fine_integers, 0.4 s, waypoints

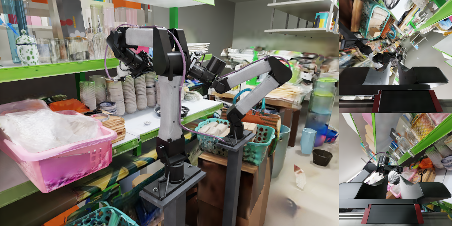R 255 -50 347, 75 46 47, 64 -34 -69, 33. L 289 15 337, 14 -87 -47, 66 -27 70, 22. Camera -403 723 434, 62 -72 -29, -76 -65 0
25487,-4980,34704,-11923,2072,-15136,3342,28901,1535,33688,19049,8220,-3008,2206

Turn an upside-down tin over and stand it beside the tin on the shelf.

25567,-5090,34913,-11921,2098,-15166,2695,28725,1527,34097,19037,8077,-2986,7027
